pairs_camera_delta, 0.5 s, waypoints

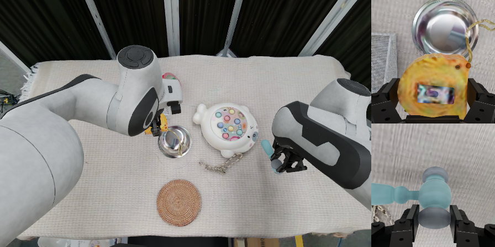R 297 126 718, -16 62 77, 25 78 -58, 32. L -96 -7 738, 0 38 93, 18 91 -37, 66. Camera 850, -1 -38 -93

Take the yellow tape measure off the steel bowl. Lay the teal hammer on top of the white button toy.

R: position x=-36 y=-26 z=+4 rotation rx=+4.0 ry=+12.2 rz=-3.7 grip=-31 | L: position x=-50 y=-23 z=-18 rotation rx=-0.2 ry=-2.7 rz=-6.7 grip=-40
